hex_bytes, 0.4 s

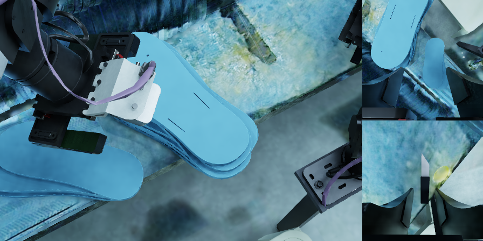R 349 786 493, 23 87 44, 88 0 -47, 43. L -100 561 254, 52 86 -3, -28 13 -95, 87. Camera 804, 1 92 39, 100 -1 0

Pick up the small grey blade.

7FD80480380A80880AFFF7FF7F580081C8028108A6
